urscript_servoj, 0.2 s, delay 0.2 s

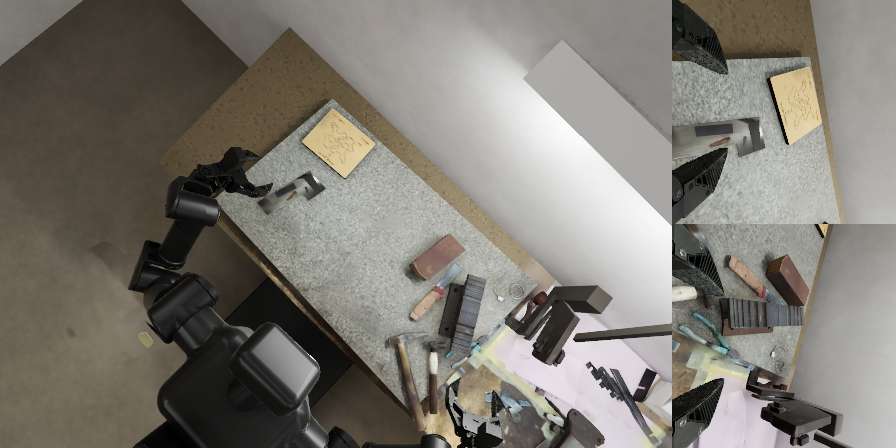R joints 7 -10 -45 -131 26 49 88, 378 -439 182, 75 32 -58, 41 -91 2, 95. L joints 16 26 35 -137 -9 72 -63, 385 424 141, 68 -22 -70, -30 -95 2, 89. Camera 257 18 1407, 12 11 -99, 71 -71 1
servoj([0.1277, -0.1832, -0.7906, -2.2839, 0.4543, 0.8574, 1.5347]) # right
rq_move(0) # right
servoj([0.2728, 0.4487, 0.6130, -2.3840, -0.1512, 1.2574, -1.0986]) # left
rq_move(15) # left

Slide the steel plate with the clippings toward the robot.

servoj([0.0144, 0.4384, 0.1303, -2.2318, -0.8707, 1.5638, -1.5149]) # left
rq_move(60) # left
